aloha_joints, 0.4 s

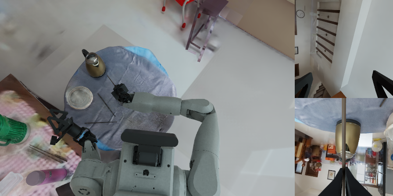R joints -65 -14 96 95 95 21 45, 547 256 252, 62 51 -59, -68 73 -9, 5. L joints -34 -2 22 -156 89 -38 9, 232 436 619, 37 66 66, -52 -44 73, 89. Camera 70 9 1403, 34 2 -94, 10 -100 2
[-0.596, -0.036, 0.387, -2.719, 1.559, -0.661, 0.151, 0.99, -1.142, -0.247, 1.681, 1.665, 1.653, 0.362, 0.792, 0.05]

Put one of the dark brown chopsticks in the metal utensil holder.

[-0.596, -0.036, 0.387, -2.719, 1.559, -0.661, 0.151, 0.99, -1.001, -0.248, 1.673, 1.581, 1.800, 0.343, 0.716, 0.00]
